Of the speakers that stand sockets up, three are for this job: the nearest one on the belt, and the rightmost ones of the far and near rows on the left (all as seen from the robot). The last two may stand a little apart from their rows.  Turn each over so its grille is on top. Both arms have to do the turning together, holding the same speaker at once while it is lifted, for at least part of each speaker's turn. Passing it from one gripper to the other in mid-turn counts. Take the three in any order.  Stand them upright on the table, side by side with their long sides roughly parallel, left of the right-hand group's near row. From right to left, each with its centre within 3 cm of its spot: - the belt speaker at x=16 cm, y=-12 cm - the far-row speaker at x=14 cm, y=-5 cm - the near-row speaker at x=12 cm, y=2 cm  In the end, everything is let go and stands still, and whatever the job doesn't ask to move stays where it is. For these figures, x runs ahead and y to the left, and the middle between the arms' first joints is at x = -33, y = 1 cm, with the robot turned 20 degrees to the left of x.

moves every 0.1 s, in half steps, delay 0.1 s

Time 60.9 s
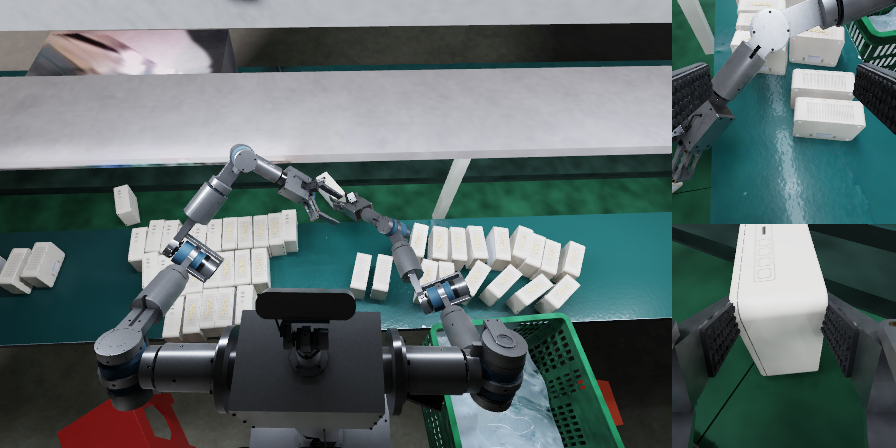C558 R504830490456553573585499552048e570770352 L509762423578562491488500401092e396737375

R500500500500502500460
hold
hold
R510482485
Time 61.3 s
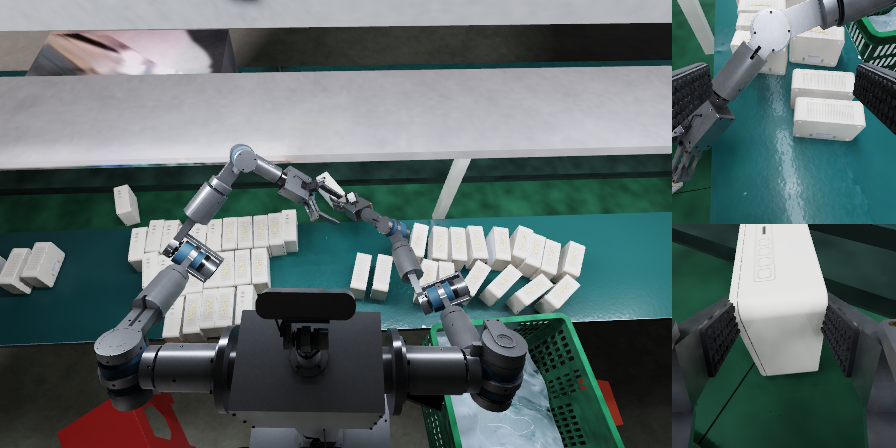C558 R504830490457553573586499551048e571771351 L509762423578562491488500401092e396737375

R520464467
R526462461
R528454461
R530454452500490500490
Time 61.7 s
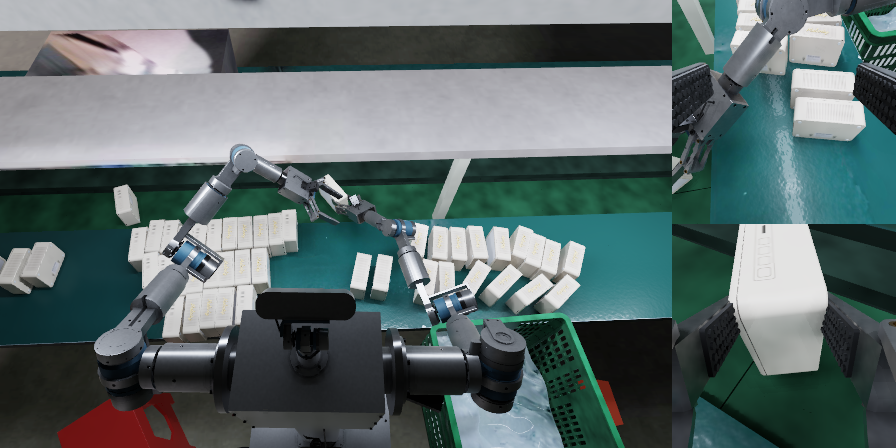C558 R507824482456554572585499552048e577777345 L509762423578562491488500401092e396737375

R532454445500482500490
R540448436500476500490e559516474
R541444428500470500490e565510479
R543442425499470502490
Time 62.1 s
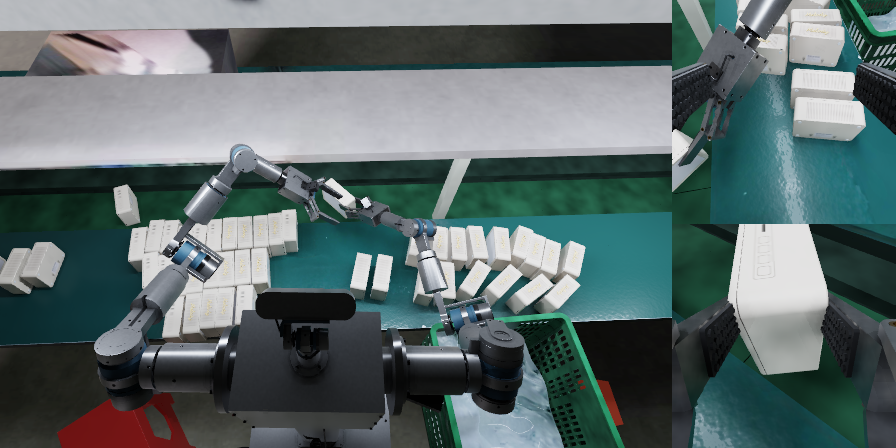C558 R514813469446554564576499565048e589781340 L509762423578562491488500401092e396737375

R541442426499470502490
R543442425500470500490
R541440426500468500490
R541440426500468500490
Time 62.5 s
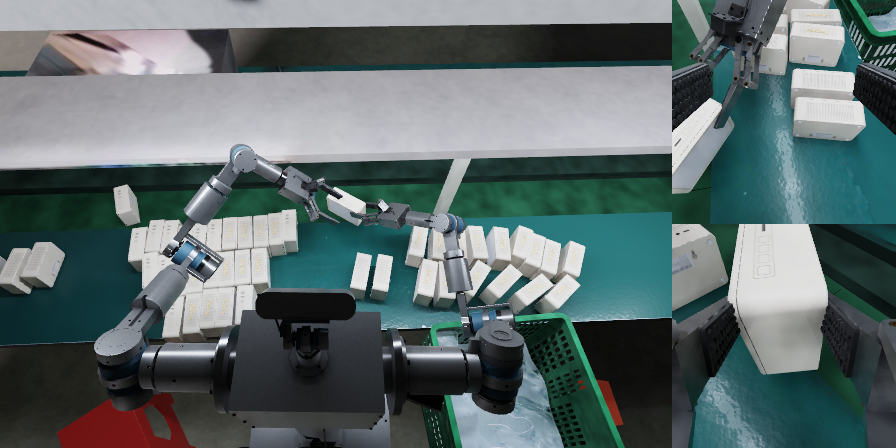C558 R524800450430554546555500583048e604779338 L509762423578562491488500401092e396737375

R541440428500470500490
R541440428498470501490
R541440426499468502490
R541438426501468502490
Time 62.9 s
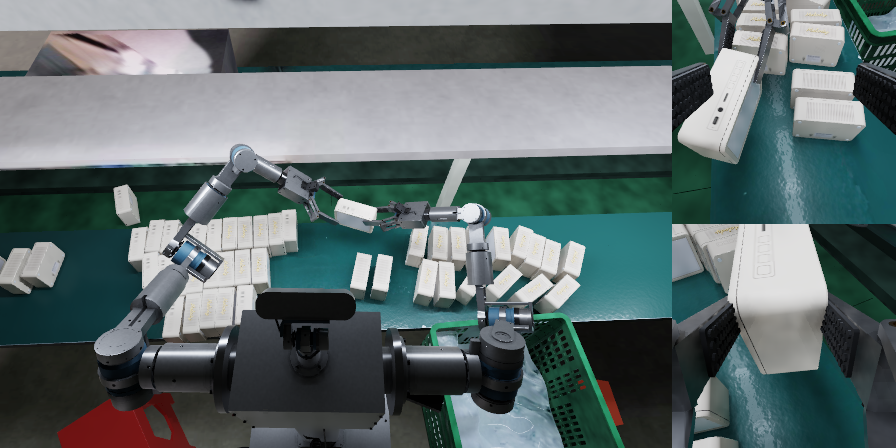C558 R531788435422554530536500593048e613774340 L509762423578562491488500401092e396737375

R540438424500468500490
R535446436500472500490
R531454447500478500490
R516474470500488500490
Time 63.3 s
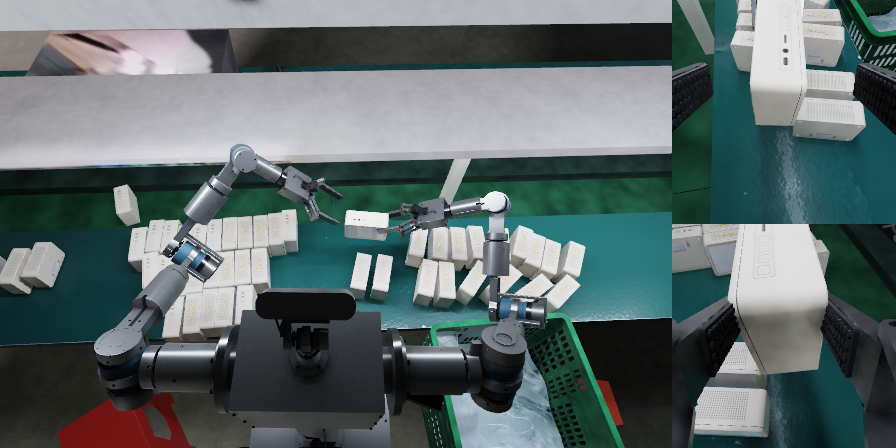C558 R539776420417554512514501599048e619768344 L509762423578562491488500401092e396737375

R503492495
hold
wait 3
L508508498502498499500
L513514494504496499500
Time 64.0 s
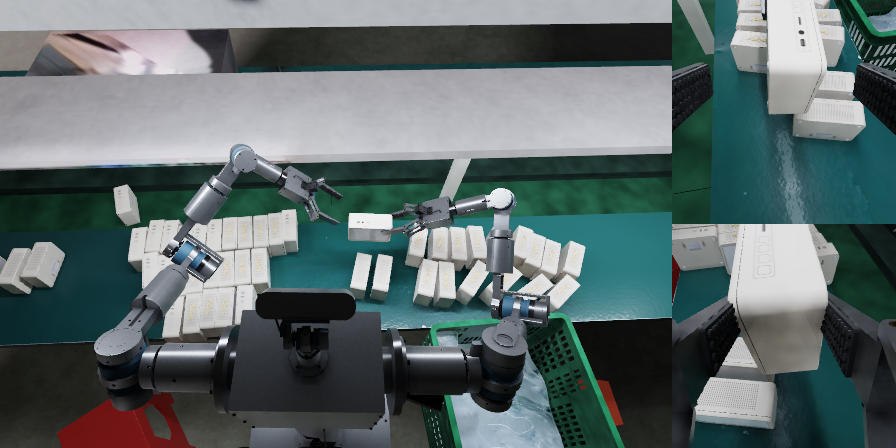C558 R541774418417554509511500599048e620766345 L509762423578562491489501401092e396739375

L514518492504498499500
L515518494506498498500
L515518494506496498500
L515518494504496501500
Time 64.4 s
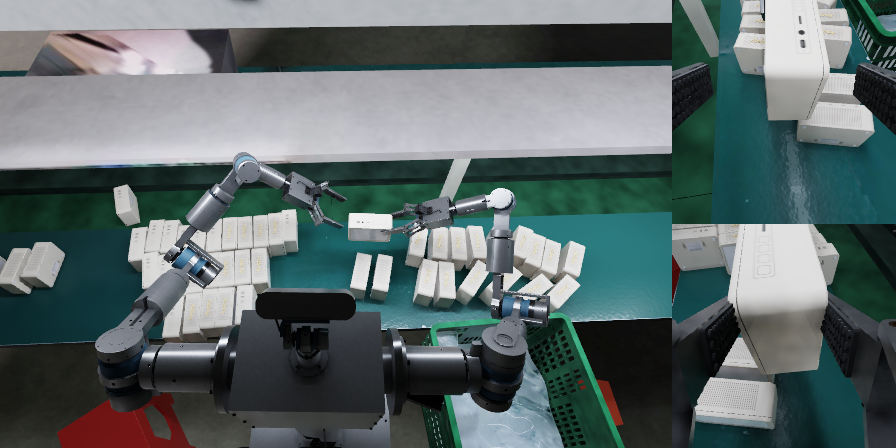C558 R541774418417554509511500599048e620766345 L512766422579561495491504401092e396743373

L515518494504498501500
L515518494506498498500
L515518494504498499483
L515516496502498499483
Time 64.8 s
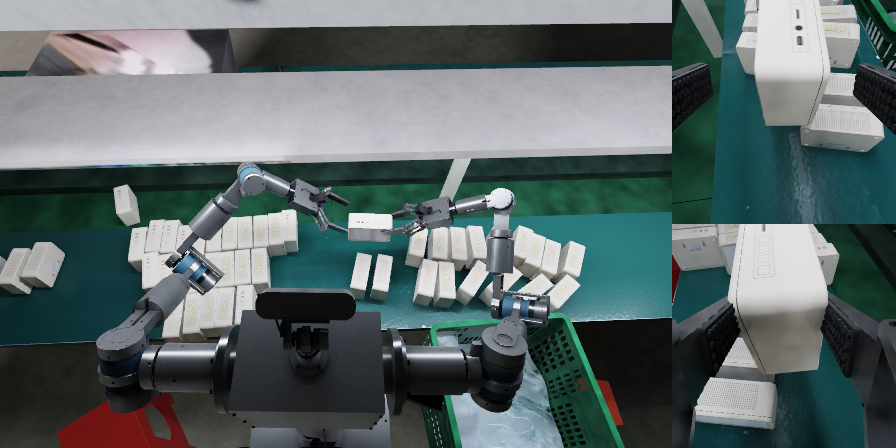C558 R541774418417554509511500599048e620766345 L515769421579561499493508401090e396747371

L518514497502498499488
L518516499
Re489506499 L518516499
Re487506500 L518514499
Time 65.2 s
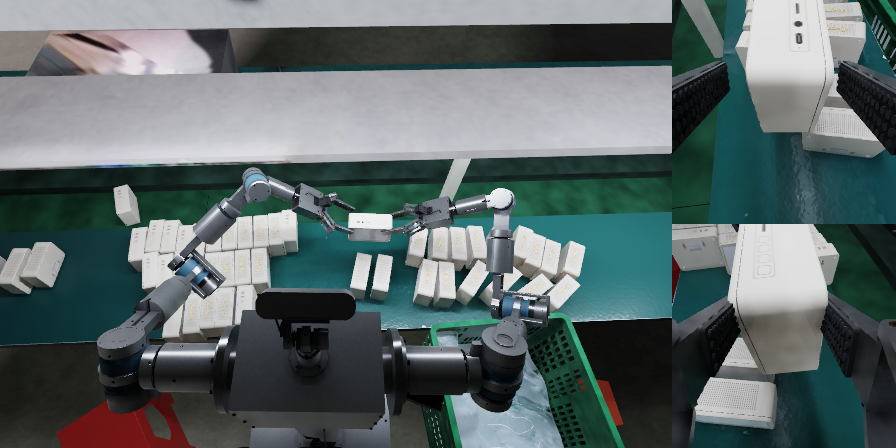C558 R541774418417554509511500599048e620766345 L519772420579561501494509401074e397749370

L510508499500500500460e497494503
L504502499500500500460e493494504
L500500500500500500460
L500498500500500500460
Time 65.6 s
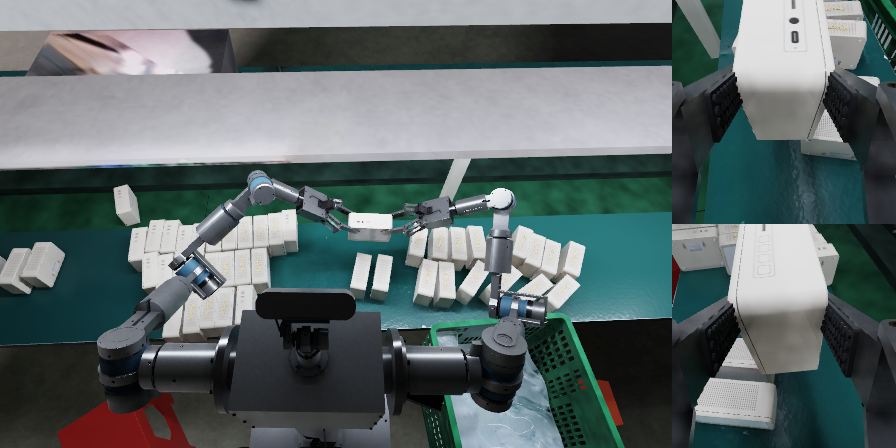C558 R541774418417554509511500599048e619766345 L521775419579561500494509401046e397749370

L500500500500500500460
L500500500500500500460
R500500500500500500533
R500500500500500500533
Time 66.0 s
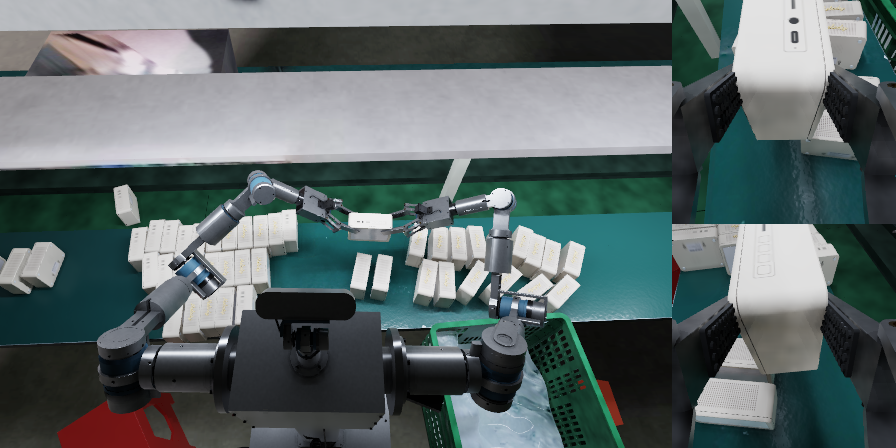C558 R541774418416554509511500599049e619766345 L521775419579561500494509401046e397749370

R500502500500500500529
R500502500500500500511
R500500500
hold
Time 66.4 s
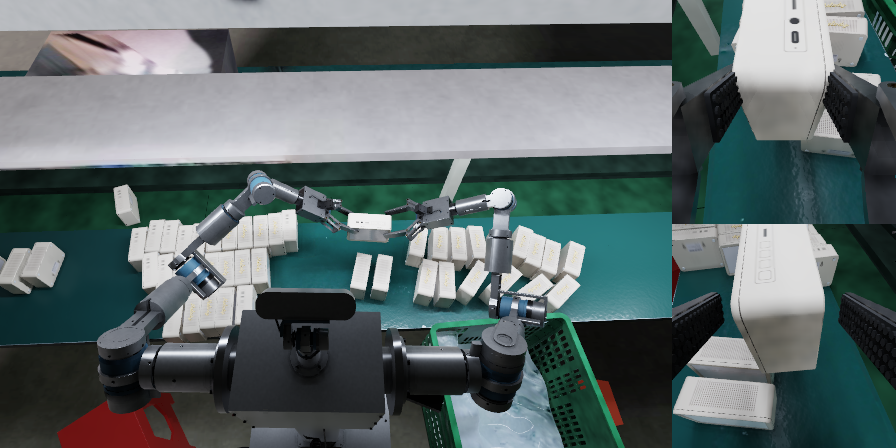C558 R541774418416554509511500599079e619767345 L521775420579562500494508401046e397749370

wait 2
R510496497495504506514
R520494496489510512514
R524494497487512512510
R524492497487512512500
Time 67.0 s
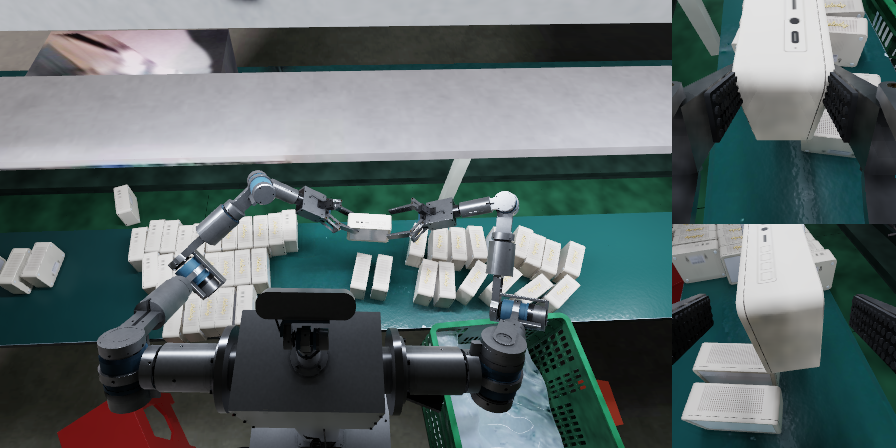C558 R543773418414550510515506599091e620768343 L521775420579562500494508401046e397749370

R524490495486512515500 L502502499490496495490
R524492495486510515500 L501504498481492491490
R524494495485512513500 L503504495474488489490e487516491
R524492495486514515500 L504504493469486486490e486520489
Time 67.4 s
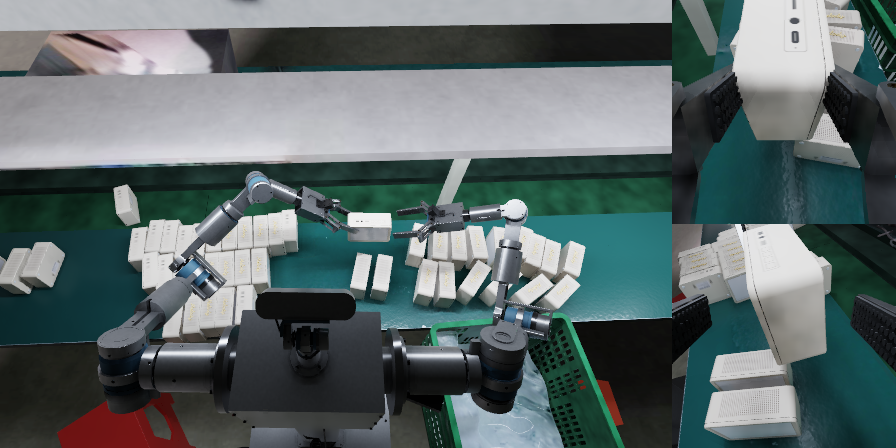C558 R548771417410542513523519596092e622770338 L521776419582558498499499400046e397751369

R519496494482516518500 L504504493469486486490
R512502492477518521500 L504506493469486486490
R503506489477518521500 L502506493471486486490
R497510488477518521500 L504506493471486486490
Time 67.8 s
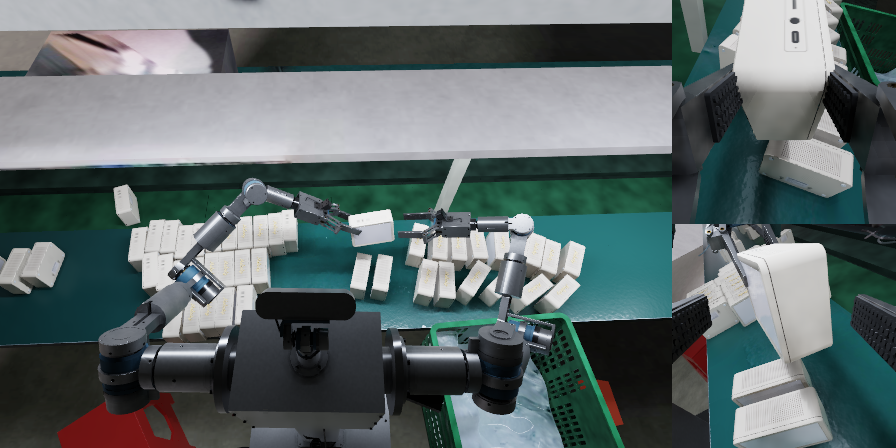C558 R552770415407531520531537588092e623775330 L522776418588548495508475404046e395757366

R497512488477518521500 L504506493469486486490
R497510488477518521500 L504506493469486486490
R497510488477518521500 L503504495469486486490
R497512488478520523500 L503506495469486486490
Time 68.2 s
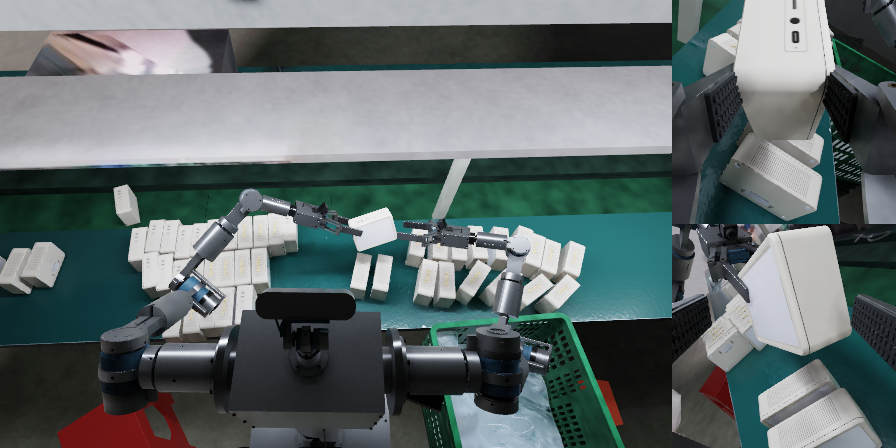C558 R551772413406521529535557574092e620782318 L523777416593537495515452414046e395764361

R495512489478520523500 L504506493469486486490
R495512489477518521500 L504506493469486486490
R497512488477518521500 L504506493469486488490
R497512488477518521500 L504506493469486486490
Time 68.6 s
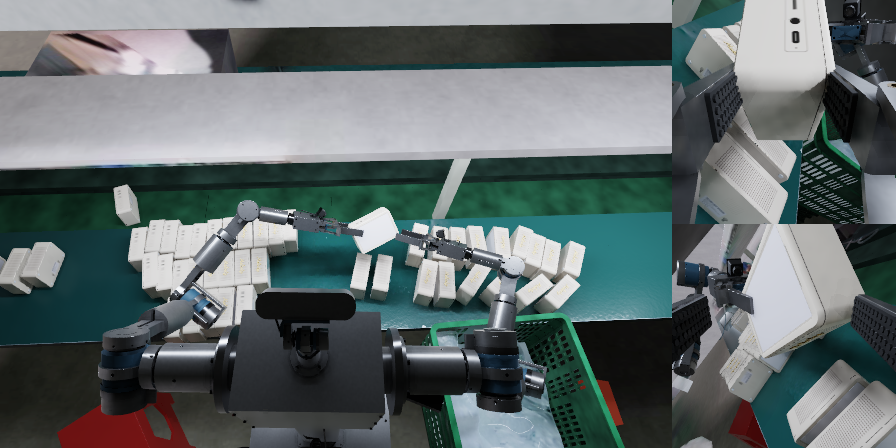C558 R550774411409511540534574558092e615788304 L524779415596527499518431430046e394772354

R497512488479518521500 L503506495471488486490
R497510488480518518500 L503504495471488487490e494526471
R497508490482516518500 L502504493474488489490e492524471
R498508492484514515500 L502506493478490490490
